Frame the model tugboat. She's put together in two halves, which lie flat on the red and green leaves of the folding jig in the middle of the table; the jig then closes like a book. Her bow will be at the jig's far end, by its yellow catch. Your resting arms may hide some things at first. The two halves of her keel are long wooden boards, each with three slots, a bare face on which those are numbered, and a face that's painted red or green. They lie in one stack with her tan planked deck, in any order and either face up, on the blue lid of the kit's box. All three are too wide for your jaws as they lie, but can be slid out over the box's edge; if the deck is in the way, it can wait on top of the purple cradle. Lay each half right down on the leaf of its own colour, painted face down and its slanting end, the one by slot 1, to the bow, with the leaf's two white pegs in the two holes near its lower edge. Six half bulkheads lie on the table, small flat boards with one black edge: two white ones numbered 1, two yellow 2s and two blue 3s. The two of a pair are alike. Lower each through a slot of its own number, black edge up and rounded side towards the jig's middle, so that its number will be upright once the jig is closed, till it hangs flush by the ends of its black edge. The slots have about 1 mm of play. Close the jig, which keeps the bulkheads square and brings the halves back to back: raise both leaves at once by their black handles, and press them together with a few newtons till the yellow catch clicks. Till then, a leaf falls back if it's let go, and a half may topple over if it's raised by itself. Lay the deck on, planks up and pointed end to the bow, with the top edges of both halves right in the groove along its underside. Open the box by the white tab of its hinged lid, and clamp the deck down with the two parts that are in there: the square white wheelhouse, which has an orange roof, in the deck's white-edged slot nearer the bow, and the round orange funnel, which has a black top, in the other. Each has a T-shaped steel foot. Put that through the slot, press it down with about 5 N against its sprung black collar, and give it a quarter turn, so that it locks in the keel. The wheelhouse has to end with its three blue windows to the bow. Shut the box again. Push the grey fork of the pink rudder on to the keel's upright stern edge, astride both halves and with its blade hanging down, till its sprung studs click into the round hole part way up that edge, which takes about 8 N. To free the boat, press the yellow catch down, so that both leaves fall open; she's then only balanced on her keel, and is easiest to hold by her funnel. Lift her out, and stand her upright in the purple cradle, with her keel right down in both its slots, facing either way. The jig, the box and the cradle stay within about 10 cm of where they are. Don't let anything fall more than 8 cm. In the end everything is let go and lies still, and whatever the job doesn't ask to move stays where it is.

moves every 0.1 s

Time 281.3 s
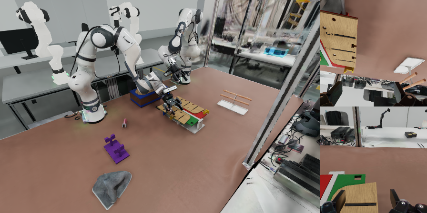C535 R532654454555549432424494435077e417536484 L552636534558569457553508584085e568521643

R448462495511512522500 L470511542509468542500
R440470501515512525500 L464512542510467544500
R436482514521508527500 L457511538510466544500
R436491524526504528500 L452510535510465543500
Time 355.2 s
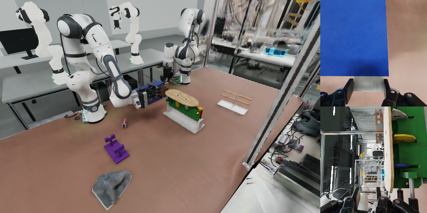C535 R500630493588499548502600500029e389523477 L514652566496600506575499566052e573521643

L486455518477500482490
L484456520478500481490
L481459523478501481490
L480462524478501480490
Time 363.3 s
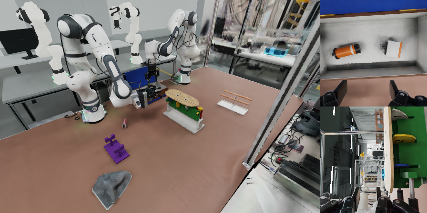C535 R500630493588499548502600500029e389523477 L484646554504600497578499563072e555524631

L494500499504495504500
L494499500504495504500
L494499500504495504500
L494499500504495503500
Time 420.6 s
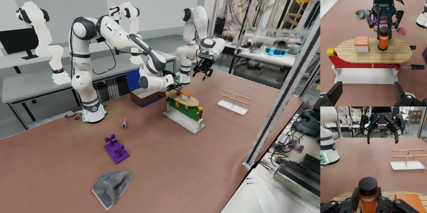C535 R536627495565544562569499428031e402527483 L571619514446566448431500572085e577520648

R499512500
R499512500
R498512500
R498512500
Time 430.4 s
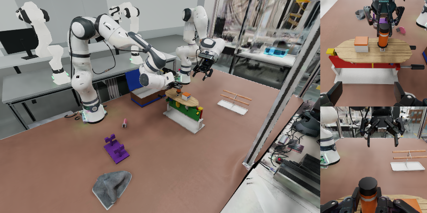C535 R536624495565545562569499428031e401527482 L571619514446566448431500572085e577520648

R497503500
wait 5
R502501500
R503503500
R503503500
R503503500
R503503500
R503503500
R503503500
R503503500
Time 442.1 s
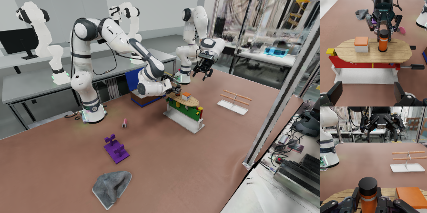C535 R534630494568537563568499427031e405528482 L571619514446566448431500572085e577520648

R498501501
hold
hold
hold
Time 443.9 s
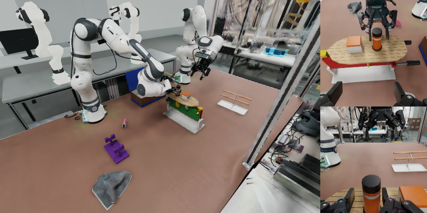C535 R533631495567537564569499428049e405528482 L565618514450575457438504578085e575520647

R492487487 L448483459515515467500
R484480480 L443484451516517465500
R475473476 L440488446519519466500
R468471476501499502500 L446493445519519469500
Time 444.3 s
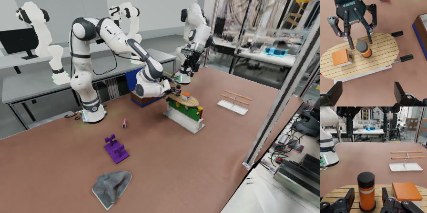C535 R532630490568537563568498427049e402527481 L548610508473594478457509590085e571522639

R463471478503500504500 L453496444519517472500
R459481482507502512500 L463504448516514477465
R456492486511505519500 L470510453513511480465
R448503485516508528500 L480523461509507485466
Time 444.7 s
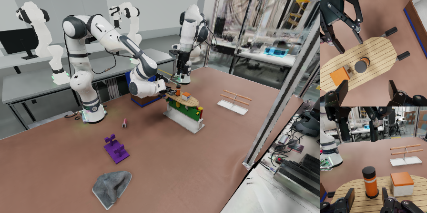C535 R522627484566541563565512425049e394524478 L536608499492600496474502597062e568527618

R442511483518511535500 L487533469506503489481
R436515479520514540500 L494535476503501492500
R434516477520517543500 L499532482501499494500
R432515476519520543500 L501520486500499495500
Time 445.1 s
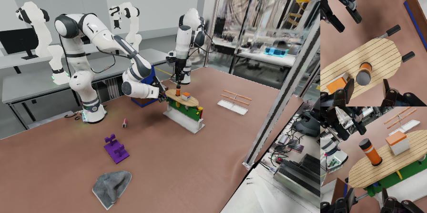C535 R505634478555553565542550424049e387523476 L533617496496600502477497597050e566532609

R432515476518522544500 L501511486498498496500
R432515477517524543490 L501506485498498496500
R433515477515525543490 L501505485497498496500
R434515477513526543491 L501505485497498496500
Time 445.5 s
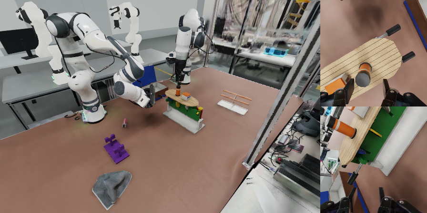C535 R486642471542564564496572431039e379521474 L533618496497600502477497597050e566533608

R434516477511527543500 L501505486497498496500
R435516476509529542500 L499506487498499496500
R435516477508530542500 L497506490
R436516477506532541500 L496505493
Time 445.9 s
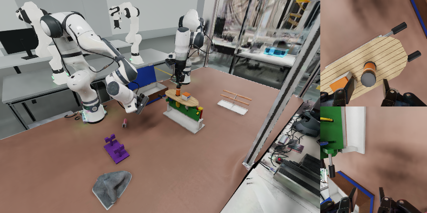C535 R467650464528574561446565446039e373521474 L534619493500600500476500597050e565534607

R436516478504532541500 L497502496
R437515479502533540500
R437515479501534539500 L501498501
R442513481499532536500 L502497502
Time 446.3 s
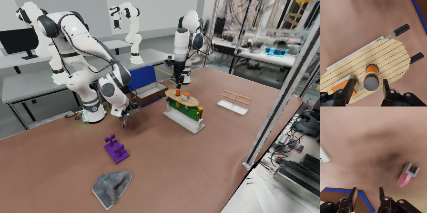C535 R449658457514581556410535472039e370521474 L533620491501600500476500597050e565535605

R445512482498530533500 L502498503
R455513487497525527500 L502499503
R463515492496521523500 L502499504
R475521502497514516500 L502499504
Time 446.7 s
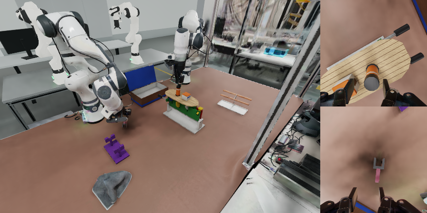C535 R436663454505584554400508496039e370521474 L533620491501600500476500597050e565535605

R484528508496509511500 L502499504
R491529509496505507500 L502499504
R496528508497503504500 L502499504
R501519504498502503500 L502499504
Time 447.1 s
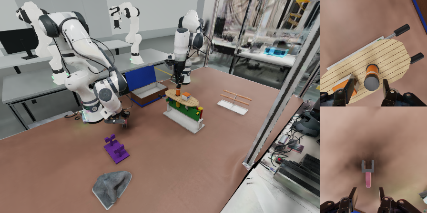C535 R432670458501585553400501501039e372521474 L533619491501600500476500597050e565535605

R504511500498502501500 L502499504
R505506497 L502500504
R506502496 L501501503
R506501496 L501501503
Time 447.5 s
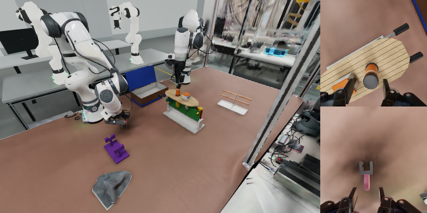C535 R431672459501585553400500502039e375521473 L533619492501600500476500597050e565534606

R506501496
R505501497
R503501498
R502501499
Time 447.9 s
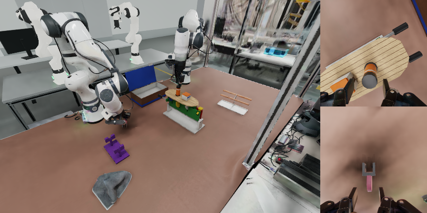C535 R433672458502586551400501502039e375521473 L533619493501600500476500597050e565534606

hold
hold
hold
hold
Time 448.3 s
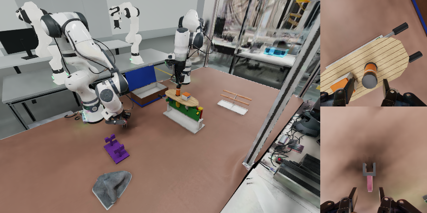C535 R433672458502586551400501502039e375521473 L533619493501600500476500597050e565534606

hold
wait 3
L500507499
L501515500
L501523500499500501500
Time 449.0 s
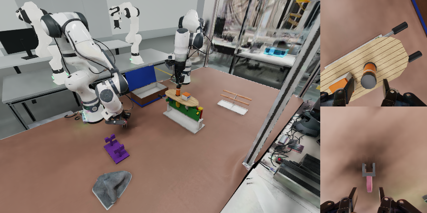C535 R433672458502586551400501503039e375521473 L534621493501600501476499597050e565534606

L501529499
L500529498
L500528498
L499524496
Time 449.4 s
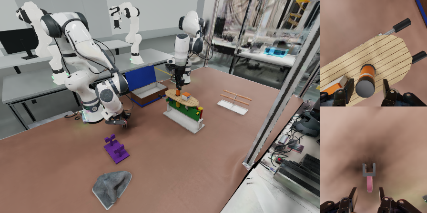C535 R433672458502586551400501503039e375521473 L534628494501600501476499597050e565534606

L498522495
L498516493
L498511493
L498507492
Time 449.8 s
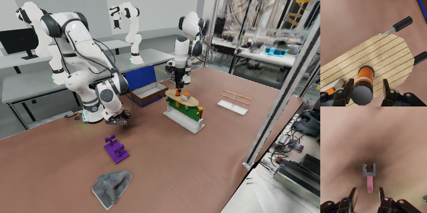C535 R433672458502586551400501503039e375521473 L534632495501600501476499597050e565534606

L498505492
L498505492
L498505492
L499505493
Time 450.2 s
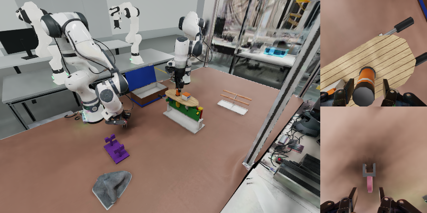C535 R433672458502586551400501503039e375521473 L534632494500600500476500597050e565534606

L499504495
L500503496
L500500497
L500498498
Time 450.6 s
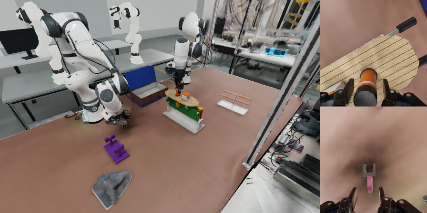C535 R433672458502586551400501503039e375521473 L534634493500600500476500597050e565535605

L500497498
L499498498
L499498499
hold
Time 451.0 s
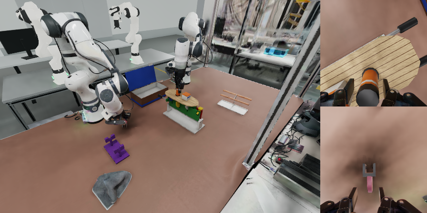C535 R433672458502586551400501503039e375521473 L534633493500600499476501597050e565535605

hold
L499501501
L499501502
L499501502
hold
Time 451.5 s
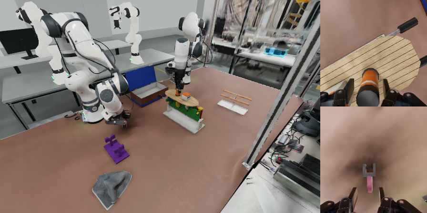C535 R433672458502586551400501503039e375521473 L534633492500600499476501597050e565535604

hold
hold
hold
L500499501500500500468
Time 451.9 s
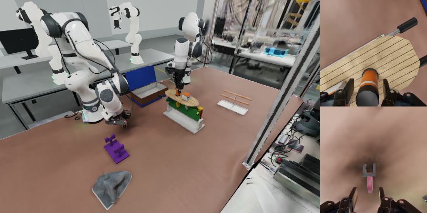C535 R433672458502586551400501503039e375521473 L534633493500600499476501597050e565535604

L500499501500500500468
L500499501500500501469
L500499501500500501484
L500500501500499501488
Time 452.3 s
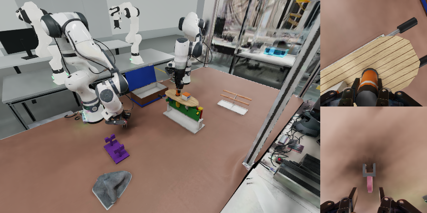C535 R433672458502586551400501503039e375521473 L534633493500600499476501597031e565535604

L500500501500499501488
L500500501500499501488
hold
hold
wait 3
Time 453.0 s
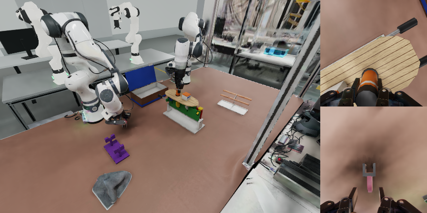C535 R433672458502586551400501503039e375521473 L534633493500600500476500597031e565535604

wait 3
L500503501
L500506501
L500510501
L500513502
L500516502
L500518502
L500516502
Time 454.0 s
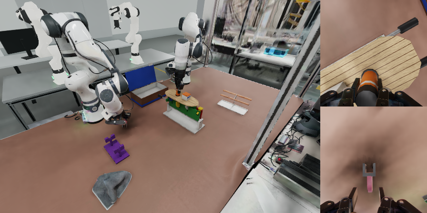C535 R433672458502586551400501503039e375521473 L534634493499600499476501597031e565535604

L500515502
L500515502
L500515502
L500515502
L500515502
L500515502
L500515502
L500515502500494500490
L500515502500489500490
L500515502501478500490
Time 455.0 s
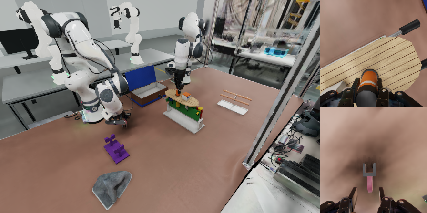C535 R433672458502586551400501503039e375521473 L534634492499600499470501595031e565535604

L500515502501470500490
L499515503501464499490
L500515503501462499490
L500515503501461499490
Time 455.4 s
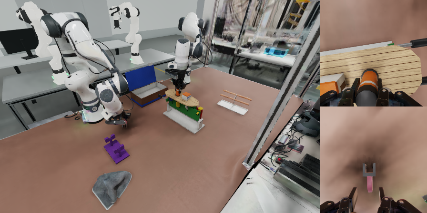C535 R433672458502586551400501503039e375521473 L534634492499600499439500579031e564535605

L500515504501460499490
L501515504501460499490
L501515504501460499490
L502515504502460500490
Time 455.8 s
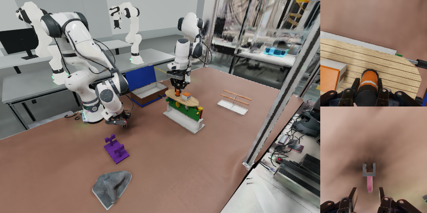C535 R433672458502586551400501503039e375521473 L533634492499600498412500548031e563535605

L502515504502460500490
L502515505502460499490
L503515505502459499490
L503515505502461499490
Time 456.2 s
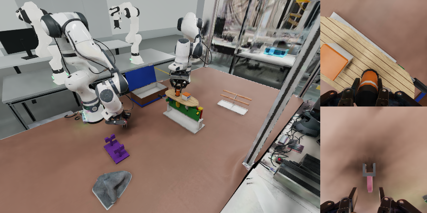C535 R433672458502586551400501503039e375521473 L533634492498600499400498509031e562535605

L503515505502464499490
L503515505501471498490
L503516505501477498490
L503515505501486498490
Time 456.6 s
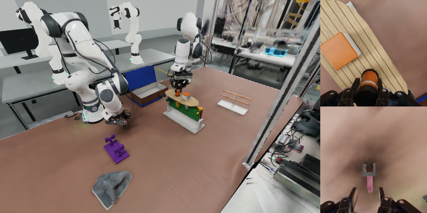C535 R433672458502586551400501503039e375521473 L533634492498600499402498481031e561535605

L503515505501492499490
L503511505501496499490
L503507505501497499490
L503503505
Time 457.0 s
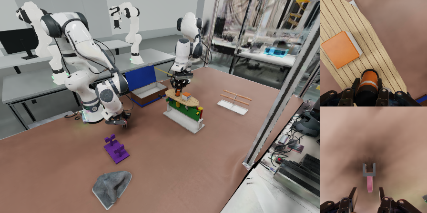C535 R433672458502586551400501503039e375521473 L533634492498600499403497477031e561535606

L503499505
L503499505
L503500505
L503501505
